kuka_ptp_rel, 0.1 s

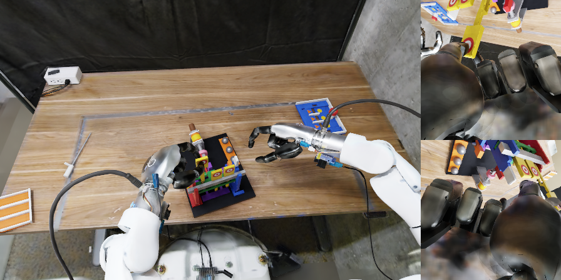R joints -78 -51 16 -128 2 7 37, 405 -127 235, -16 73 -66, -98 -21 0, 36, tips -20 -143 240, -18 -187 241, 3 -143 142, 23 -147 143, 40 -148 124. L joints 95 10 26 -164 70 30 -32, 373 27 277, 30 -68 -66, 92 40 1, 6, tips -38 158 227, -39 172 227, -19 151 138, 1 153 133, 18 163 120. Camera 34 36 875, 55 -5 -83, -10 -100 0

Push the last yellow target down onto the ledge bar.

R: GRIP(37.8)
L: PTP_REL {A1 0.59, A2 -0.56, A3 -0.34, A4 0.46, A5 -0.27, A6 -0.96, A7 0.66}
L: GRIP(0.0)
